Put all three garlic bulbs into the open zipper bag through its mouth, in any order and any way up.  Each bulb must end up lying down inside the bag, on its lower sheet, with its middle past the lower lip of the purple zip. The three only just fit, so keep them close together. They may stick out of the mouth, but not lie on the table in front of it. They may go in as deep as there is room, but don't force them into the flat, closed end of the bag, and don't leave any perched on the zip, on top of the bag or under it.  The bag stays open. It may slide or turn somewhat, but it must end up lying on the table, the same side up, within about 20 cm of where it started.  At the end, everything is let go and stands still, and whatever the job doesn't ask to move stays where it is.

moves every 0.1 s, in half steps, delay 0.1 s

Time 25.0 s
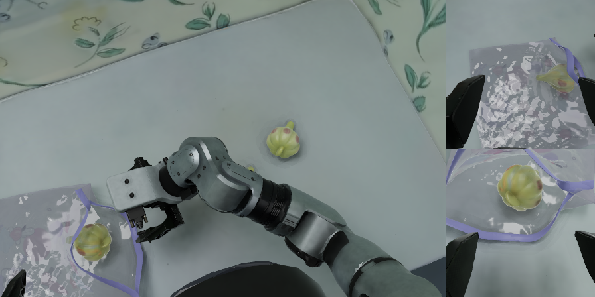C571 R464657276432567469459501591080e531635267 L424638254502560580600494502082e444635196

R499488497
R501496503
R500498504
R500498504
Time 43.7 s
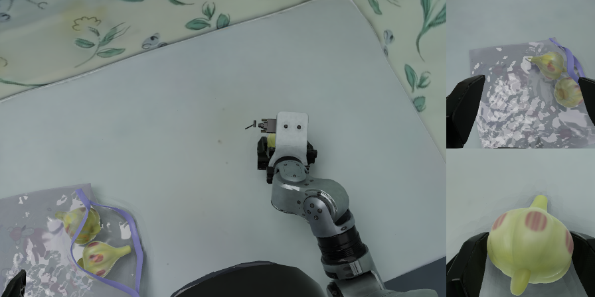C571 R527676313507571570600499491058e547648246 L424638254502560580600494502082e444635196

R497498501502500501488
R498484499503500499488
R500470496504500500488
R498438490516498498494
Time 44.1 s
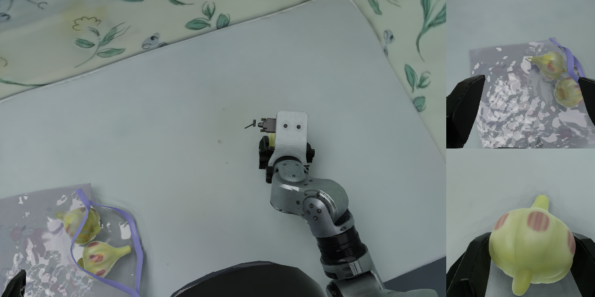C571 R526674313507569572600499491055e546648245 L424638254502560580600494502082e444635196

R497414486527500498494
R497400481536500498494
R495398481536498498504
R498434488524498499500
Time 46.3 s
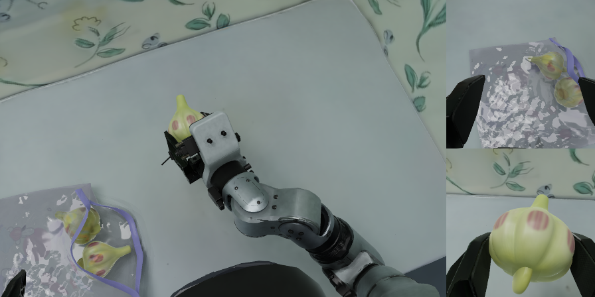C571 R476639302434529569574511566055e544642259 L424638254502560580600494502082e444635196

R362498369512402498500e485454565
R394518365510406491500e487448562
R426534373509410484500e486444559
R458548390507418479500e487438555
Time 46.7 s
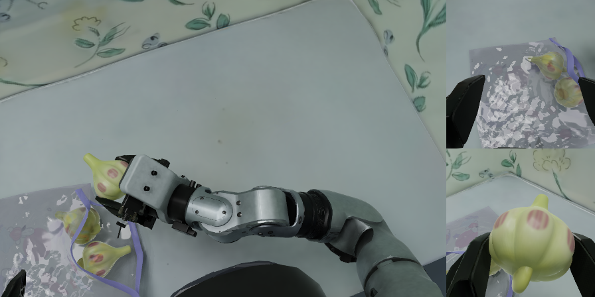C571 R455641279407529522523501597055e542634271 L424638254502560580600494502082e444635196

R486558416507428475500e488436549
R509560443506438472500e491434542
R526556470506448472500e493436536
R535548493506458472500e496436531
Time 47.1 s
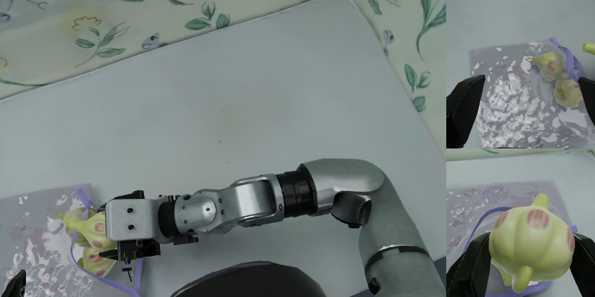C571 R456653266413546484480496598055e540622279 L424638254502560580600494502082e444635196

R538538512504466476500e496440524
R539526525503474477500e497444518
R536514533503480482500e499452513
R529504534504486486500e501460509
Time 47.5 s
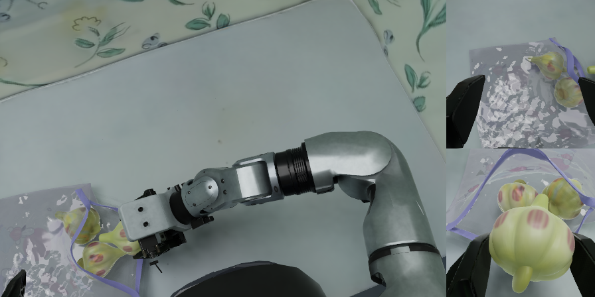C571 R465660267427561469459499591055e540613283 L424638254502560580600494502082e444635196

R518496534503492493500e499468506
R505488528503498497500e498478504
R495484522e499488502
R488482517502504505500
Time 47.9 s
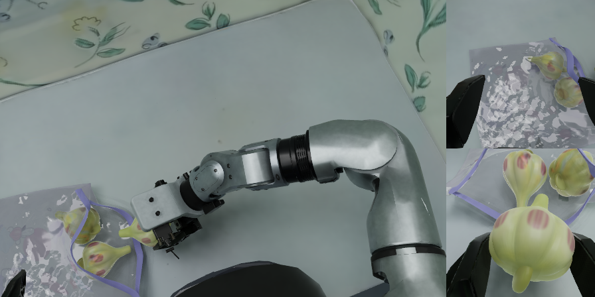C571 R469662269433566465454501589055e540609284 L424638254502560580600494502082e444635196

R486480518504504506500
R486480518504504506500
R484480517504504506500
R486482513502504505500
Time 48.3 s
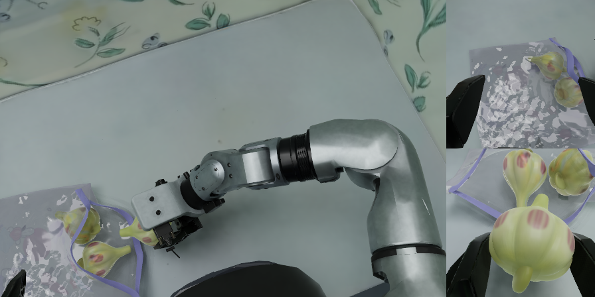C571 R469662270433566466455500589055e540608284 L424638254502560580600494502082e444635196

R490486509
R496494505
R498498504
hold
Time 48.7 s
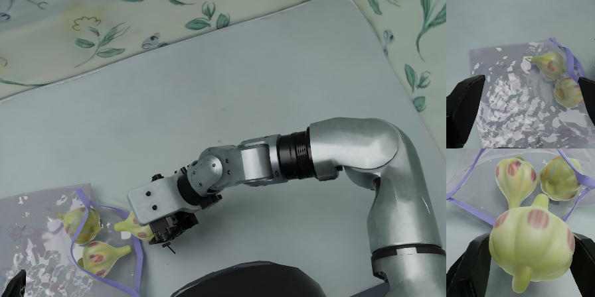C571 R468660271431565467456499590055e540608284 L424638254502560580600494502082e444635196

hold
hold
R486520496505492498500
R475542493511482496500
R467554497513480495500
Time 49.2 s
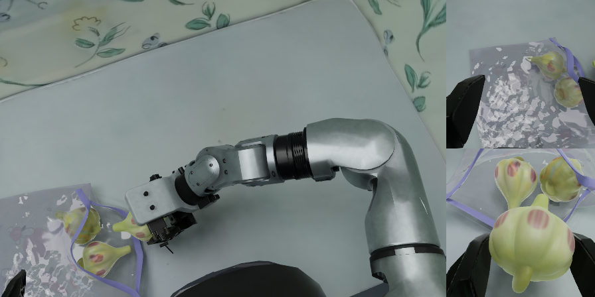C571 R465662270433565464451498587055e537610283 L424638254502560580600494502082e444635196

R469556502513482495500
R471548503511490496500
R470538498508492497500
R471530496
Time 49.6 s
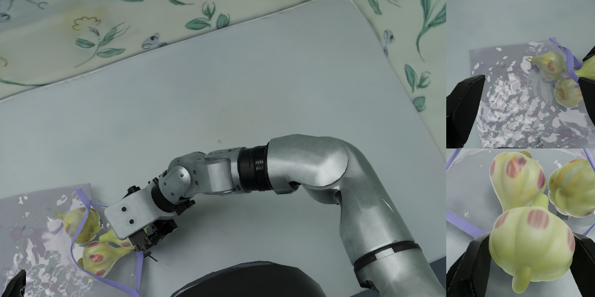C571 R458670269437569463444494583055e527614280 L424638254502560580600494502082e444635196

R469524496
R476520496
R478518499
R489512500
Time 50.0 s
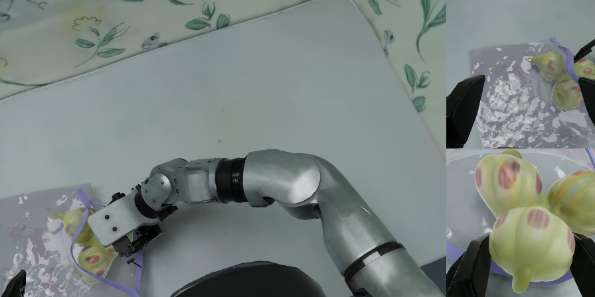C571 R452673267438569462443494582055e521617276 L424638254502560580600494502082e444635196

R497508503
R503506499501500498514
R503506497501500498512
R503506497501500498507
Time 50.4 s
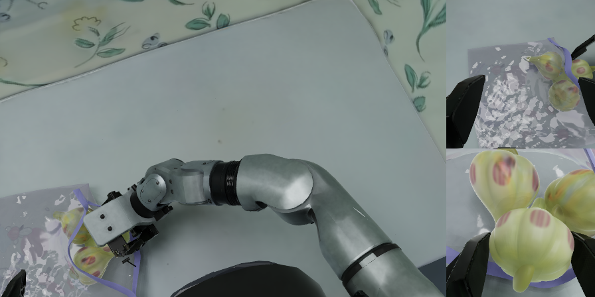C571 R451673268438569463444493583066e520618275 L424638254502560580600494502082e444635196

R503506497
R505506498
R505506498
R520486509
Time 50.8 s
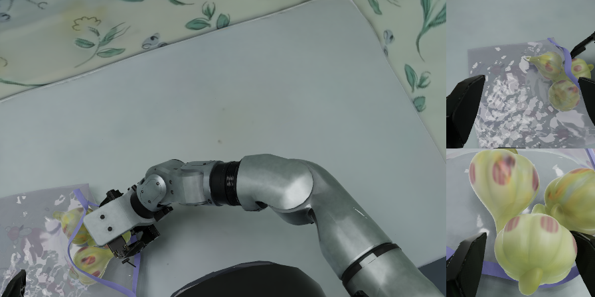C571 R452673267438569463444493582066e521616276 L424638254502560580600494502082e444635196

R536464522
R548444525496500500500
R549434519492500503500
R555422524484506506515
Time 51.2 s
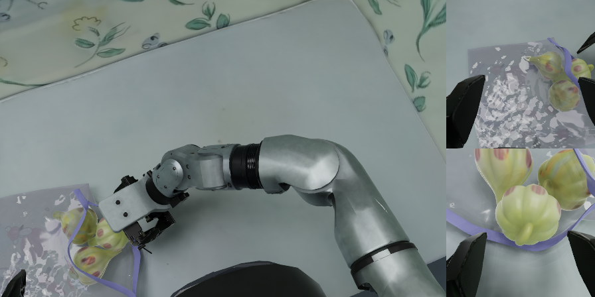C571 R460667274438570465445494583066e529612281 L424638254502560580600494502082e444635196

R560412528477510508515
R536436513482506507508
R507464494489500506500
R493484491496498505500
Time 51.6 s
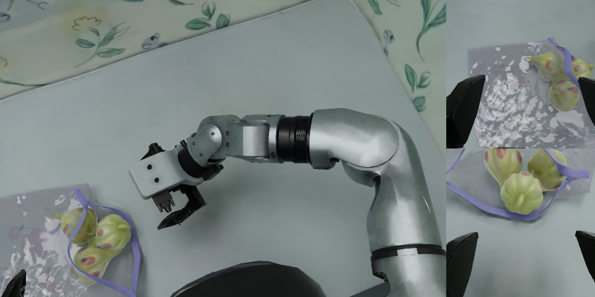C571 R469657278435566461449501586081e539606284 L424638254502560580600494502082e444635196

R492488499
R494488499
R493488501
R495490502
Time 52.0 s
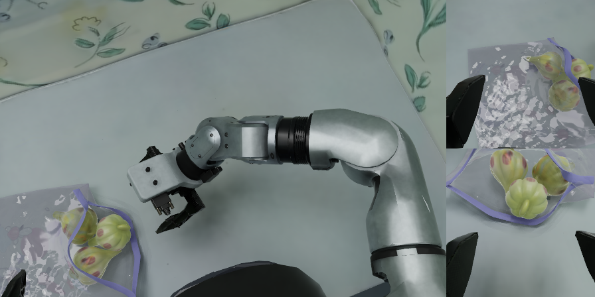C571 R468656277435565461449501586081e539606284 L424638254502560580600494502082e444635196

R497494501
hold
hold
hold
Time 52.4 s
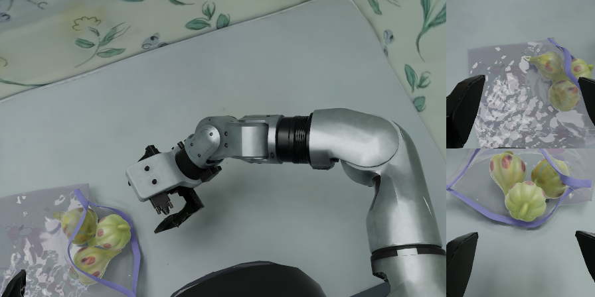C571 R468656277434565461449501586081e539606284 L424638254502560580600494502082e444635196

hold
hold
hold
hold
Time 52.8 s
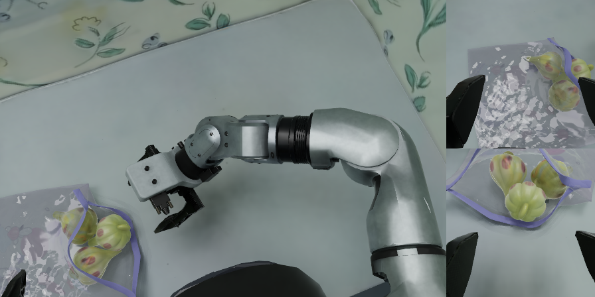C571 R468656277434564461449501586081e539606284 L424638254502560580600494502082e444635196

hold
hold
hold
hold
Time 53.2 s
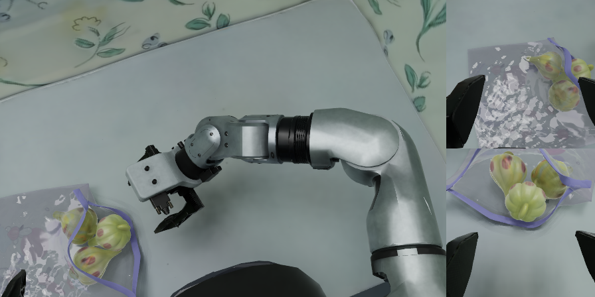C571 R468656277434564461449501586081e539606284 L424638254502560580600494502082e444635196

hold
hold
hold
hold
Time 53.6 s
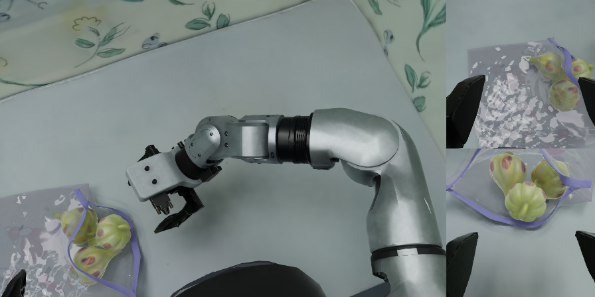C571 R468656277434564461449501586081e539606284 L424638254502560580600494502082e444635196

done
